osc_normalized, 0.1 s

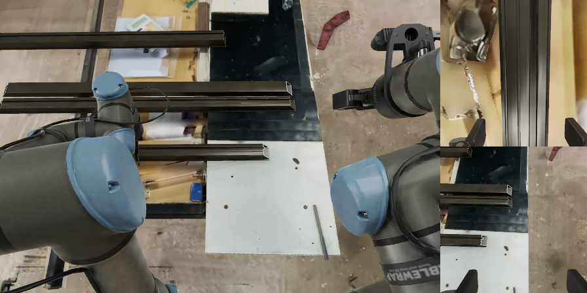R 374 -303 479, 48 1 -88, 3 -100 0, 88. L 489 207 77, 0 0 -100, 100 0 0, 80. Camera -27 -31 1052, 48 0 -88, -1 -100 0

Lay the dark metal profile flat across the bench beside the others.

[0.000, 0.000, 0.000, 0.000, 0.000, 0.000, -1.00, -0.009, -0.002, 0.089, 0.000, 0.000, 0.000, -0.82]
